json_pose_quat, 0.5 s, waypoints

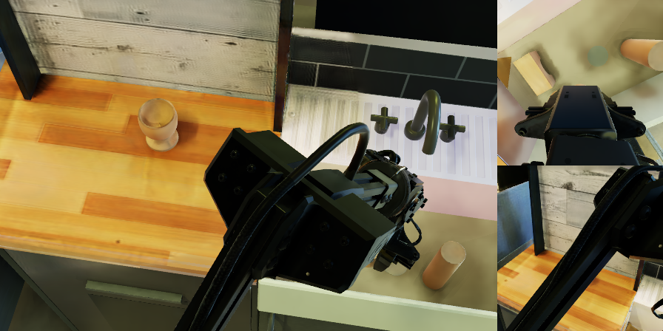R 307 -190 77, 1 0 -100, -45 -89 0, 28. Camera 3 -103 764, 49 10 -87, 20 -98 0
{"arm": {"position": [0.307, -0.190, 0.077], "rotation": [0.000, -0.973, 0.229, -0.007], "gripper": 0.028}}

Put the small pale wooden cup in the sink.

{"arm": {"position": [0.299, -0.214, 0.034], "rotation": [0.002, -0.971, 0.237, -0.006], "gripper": 0.017}}
